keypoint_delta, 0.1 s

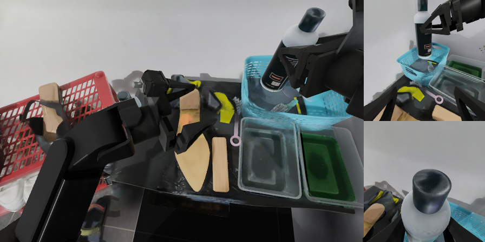R 186 247 261, -29 37 88, 95 -1 32, 46. L 10 288 179, 88 21 43, 43 2 -90, 80. Camera 480, -7 89 45, 100 8 0

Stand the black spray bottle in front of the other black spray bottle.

R489506485497501492463502490 L531504531502499474515503489
